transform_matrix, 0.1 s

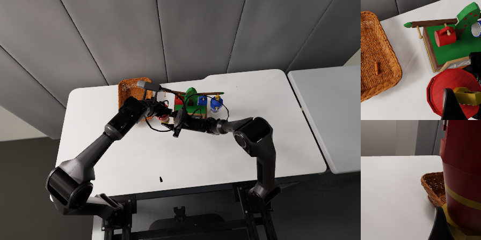R 358 63 167, 37 91 -20, 93 -35 10, 43. L 345 78 307, 54 -26 -80, -37 -93 5, 26. Camera -80 21 982, 47 -3 -88, -9 -100 -1
right matrix: -0.023 0.929 0.369 0.358 0.228 -0.355 0.907 0.063 0.973 0.105 -0.203 0.167; gripper: 0.043
left matrix: 0.753 -0.372 0.544 0.345 -0.267 -0.927 -0.264 0.078 0.602 0.053 -0.797 0.307; gripper: 0.026

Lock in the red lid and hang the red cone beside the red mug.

right matrix: -0.022 0.929 0.369 0.358 0.227 -0.355 0.907 0.063 0.974 0.104 -0.203 0.167; gripper: 0.030
left matrix: 0.758 -0.369 0.538 0.343 -0.268 -0.928 -0.259 0.080 0.595 0.052 -0.802 0.303; gripper: 0.014
